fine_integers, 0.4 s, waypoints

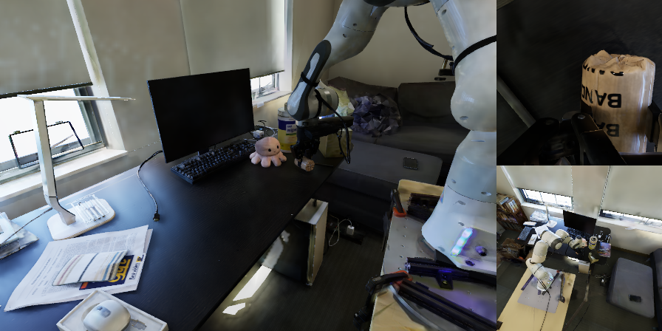R 484 -308 35, 0 2 -100, 50 87 1, 40. Camera 154 625 504, 50 -75 -44, -85 -53 -5
48419,-30757,3509,-8036,-30274,-246,3995

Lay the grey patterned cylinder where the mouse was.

49078,-31748,2691,-7919,-30380,-70,7011
